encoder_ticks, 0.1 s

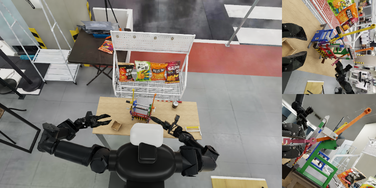R joints -11 -48 48 -87 -87 1 50, 404 -71 152, 42 89 16, 59 -14 -80, 10. L joints 52 105 -5 -100 67 -42 -30, 369 273 192, 38 -82 -43, -91 -42 0, 34. Camera -125 42 1408, 52 -1 -85, 2 -100 3
1922,1507,2593,1054,1054,2061,2616,10,2635,3243,1995,912,2815,1574,1708,34

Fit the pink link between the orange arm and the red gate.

1907,1526,2598,1096,1121,2006,2651,0,2635,3243,1995,912,2815,1574,1708,33
